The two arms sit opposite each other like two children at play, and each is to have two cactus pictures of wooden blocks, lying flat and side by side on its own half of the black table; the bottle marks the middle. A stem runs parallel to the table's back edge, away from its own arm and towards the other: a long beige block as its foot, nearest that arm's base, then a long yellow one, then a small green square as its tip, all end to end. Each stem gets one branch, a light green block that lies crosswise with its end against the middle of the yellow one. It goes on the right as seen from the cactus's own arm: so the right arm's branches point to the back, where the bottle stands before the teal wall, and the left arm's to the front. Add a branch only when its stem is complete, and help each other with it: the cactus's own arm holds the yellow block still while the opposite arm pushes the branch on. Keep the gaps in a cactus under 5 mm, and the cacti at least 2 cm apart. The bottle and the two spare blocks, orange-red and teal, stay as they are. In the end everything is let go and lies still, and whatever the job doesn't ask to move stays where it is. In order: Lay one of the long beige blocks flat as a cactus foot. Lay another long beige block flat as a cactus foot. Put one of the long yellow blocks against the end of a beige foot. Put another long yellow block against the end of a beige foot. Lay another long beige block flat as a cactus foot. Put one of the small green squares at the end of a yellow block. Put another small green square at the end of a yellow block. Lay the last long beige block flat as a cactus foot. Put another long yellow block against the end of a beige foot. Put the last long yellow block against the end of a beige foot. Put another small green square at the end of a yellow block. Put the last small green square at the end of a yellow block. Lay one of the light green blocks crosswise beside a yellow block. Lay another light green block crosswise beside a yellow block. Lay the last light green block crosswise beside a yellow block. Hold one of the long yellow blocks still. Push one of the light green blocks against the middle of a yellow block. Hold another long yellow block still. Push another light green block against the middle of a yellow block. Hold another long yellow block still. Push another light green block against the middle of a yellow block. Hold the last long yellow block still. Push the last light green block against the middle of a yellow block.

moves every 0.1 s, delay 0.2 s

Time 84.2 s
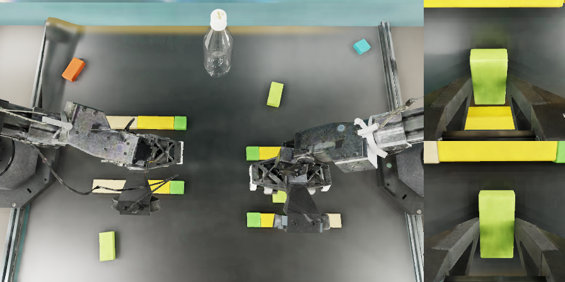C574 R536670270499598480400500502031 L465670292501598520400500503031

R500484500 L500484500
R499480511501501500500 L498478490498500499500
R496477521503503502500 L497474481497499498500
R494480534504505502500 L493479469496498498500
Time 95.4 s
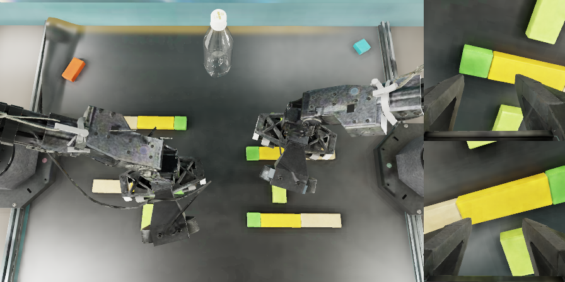C574 R539664290500600496406502534042 L478661273498599489404495474043

R500496477498514503500 L529496518495487499500
R500496476498514503500 L531496518495486498500
R500496475498518503500 L534496518494485498500
R499496480498513503500 L528495514495488499500
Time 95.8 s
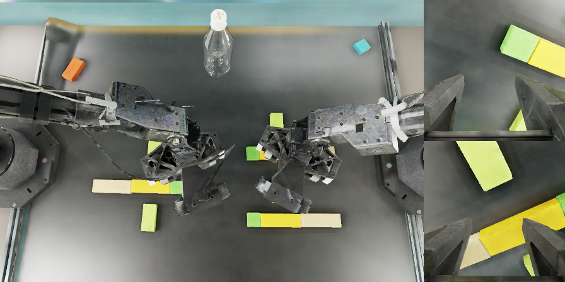C574 R540664281498600493414502551042 L487661280499599483409492459043

R499495479498514504500 L530495514495486498500
R499496477497518504500 L536494513494484498500
R500495473497521505500 L542494512493481497500
R500496473497521505500 L543494512492480496500
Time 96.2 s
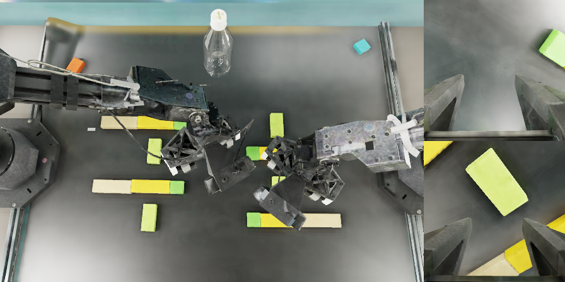C574 R540664273495599492426502567042 L497662286503597477418489444043

R500496476498521505500 L543493506493480496500
R500496478498521505500 L543493504493481495500
R500496480498520505500 L544492499493482494500
R499496482498520505500 L544491496493481494500
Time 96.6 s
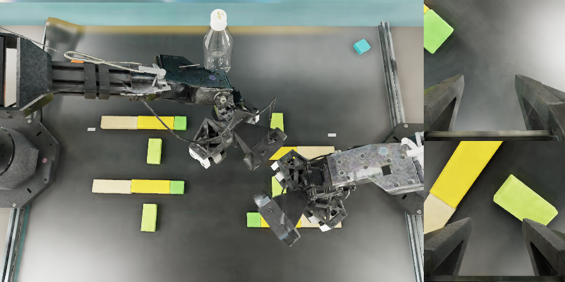C574 R542664264489599491448501585042 L511662289511595470434485427043

R499496484499521505500 L544490493494481493500
R499495486499520506500 L544490489495482493500
R499495491500512505500 L532489491497489494500
R498497494500510505500 L527490486497491494500
